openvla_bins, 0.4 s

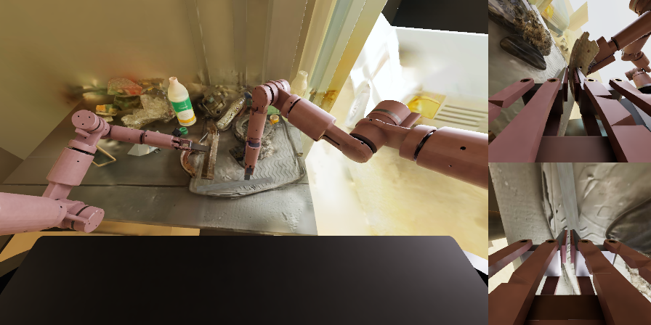R 12 55 670, -10 69 72, 2 -72 70, 4. L -146 -51 615, 96 16 22, 24 -9 -97, 7. Base. Head 0 54. Camera 645, 0 -58 -81

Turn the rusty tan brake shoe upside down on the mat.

124 116 115 76 120 200 38 129 118 127 127 164 100 0 128 128 128 128 128
